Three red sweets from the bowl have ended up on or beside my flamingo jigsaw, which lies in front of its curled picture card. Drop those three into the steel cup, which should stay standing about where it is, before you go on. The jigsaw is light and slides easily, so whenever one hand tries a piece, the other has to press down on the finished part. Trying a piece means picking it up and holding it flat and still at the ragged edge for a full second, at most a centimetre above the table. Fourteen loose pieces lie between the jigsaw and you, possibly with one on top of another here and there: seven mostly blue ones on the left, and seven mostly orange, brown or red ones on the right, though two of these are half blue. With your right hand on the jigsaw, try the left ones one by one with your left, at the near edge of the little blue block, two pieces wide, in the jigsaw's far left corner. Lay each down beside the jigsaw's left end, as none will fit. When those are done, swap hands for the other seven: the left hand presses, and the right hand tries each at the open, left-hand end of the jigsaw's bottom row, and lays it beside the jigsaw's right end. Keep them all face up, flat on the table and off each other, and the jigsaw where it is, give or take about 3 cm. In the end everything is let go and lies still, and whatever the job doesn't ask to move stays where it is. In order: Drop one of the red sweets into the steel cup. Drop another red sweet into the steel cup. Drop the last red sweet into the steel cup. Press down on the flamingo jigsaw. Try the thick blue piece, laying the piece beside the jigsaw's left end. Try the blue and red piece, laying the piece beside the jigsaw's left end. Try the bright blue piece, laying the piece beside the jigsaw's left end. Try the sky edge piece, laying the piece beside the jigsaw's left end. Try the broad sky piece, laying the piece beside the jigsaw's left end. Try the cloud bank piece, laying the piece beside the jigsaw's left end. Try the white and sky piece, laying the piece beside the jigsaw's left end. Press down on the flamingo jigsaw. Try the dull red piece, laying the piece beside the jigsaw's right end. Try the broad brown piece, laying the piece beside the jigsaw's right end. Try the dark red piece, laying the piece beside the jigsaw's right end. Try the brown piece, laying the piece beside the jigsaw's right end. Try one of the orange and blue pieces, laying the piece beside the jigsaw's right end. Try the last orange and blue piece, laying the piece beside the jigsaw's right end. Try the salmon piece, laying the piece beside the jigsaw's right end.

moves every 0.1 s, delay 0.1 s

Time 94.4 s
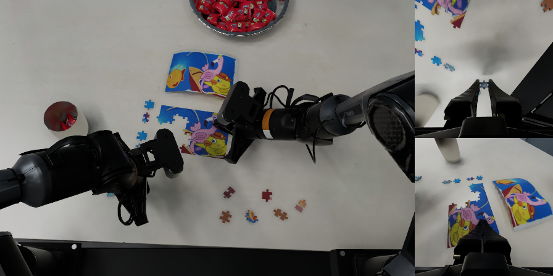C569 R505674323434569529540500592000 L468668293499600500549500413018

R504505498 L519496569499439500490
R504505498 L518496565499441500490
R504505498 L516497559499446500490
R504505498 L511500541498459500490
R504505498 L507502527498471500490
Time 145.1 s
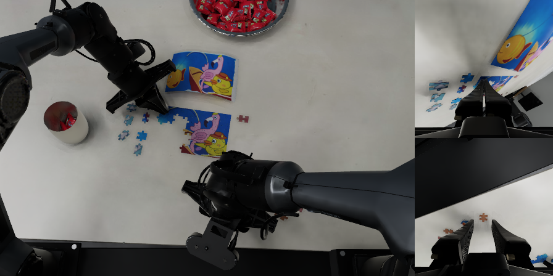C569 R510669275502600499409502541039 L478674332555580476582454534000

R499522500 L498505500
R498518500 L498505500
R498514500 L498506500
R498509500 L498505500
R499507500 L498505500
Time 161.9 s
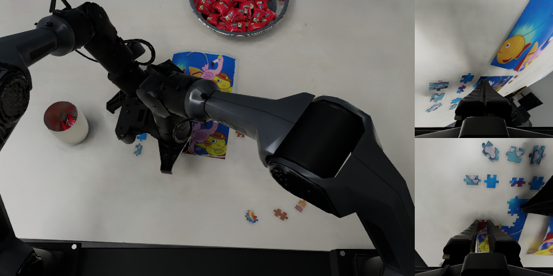C569 R486675311504600497515502599019 L478674332555580476582454534000

R495498499 L498505500
R497498500 L498505500
R497498500 L498505500
R498498500 L498505500
L498505500
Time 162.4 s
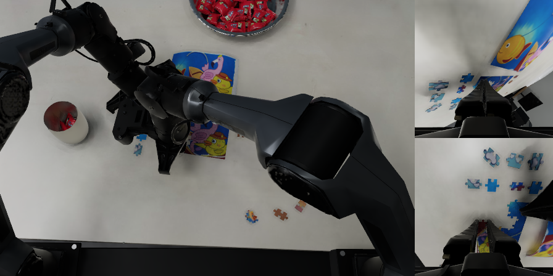C569 R484675311503600498514501599019 L478674332555580476582454534000

L498505500
L498505500
L498505499
L498505500
L498505500
L498505500
L498505500
L498505500
L498505500
L498505500
L498505500
L498505500
L498505500
L498505500
L498505500
L498505500
L498505500
R500498500 L498505499
R500497500 L498505500
R506492500 L498505500
R511488500 L498505500
R530487501 L498505499
R547490502 L498505500
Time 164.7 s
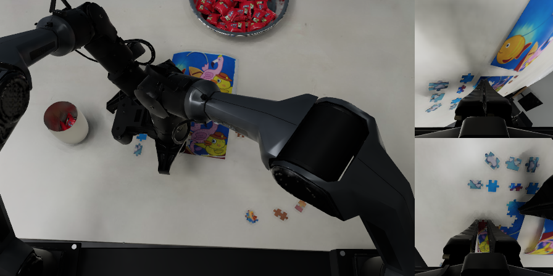C569 R486672310502600498513501599019 L478674332555580476582454534000

R563495503 L498505500
R568498505 L498505500
R560502505 L498505500
R550505505 L498505500
R530510503 L498505500
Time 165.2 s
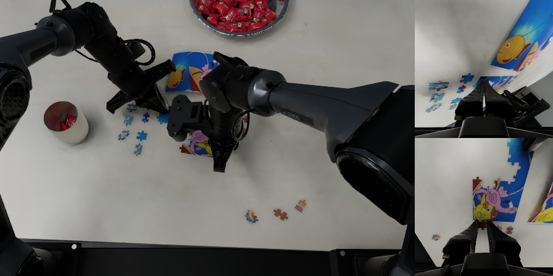C569 R513671310504600497514503599019 L478674332555580476582454534000

R516515502 L498505500
R506513501 L498505500
R502510501 L498505500
R502508500 L498505500
R503507499 L498505499
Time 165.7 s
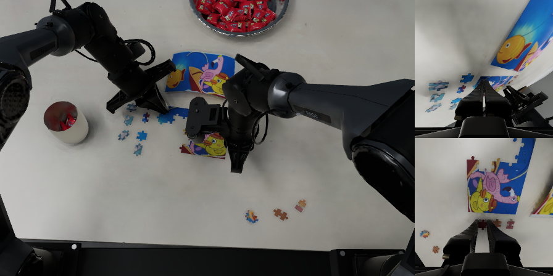C569 R516673311502600499513501599019 L478674332555580476582454534000

R504507499 L498505500
R504506499 L498505500
R503505499 L498505500
R502503499 L498505500
L498505499
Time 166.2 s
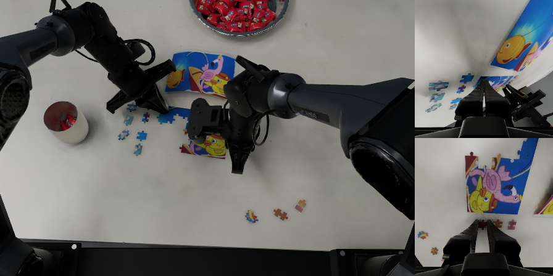C569 R517675311502600498514502599019 L478674332555580476582454535000

L498505500
L498505500
L498505499
L498505499
L498505500
L498505500
R500500500500500500514 L498505500
R500500500500500500507 L498505500
L498505500
L498505500
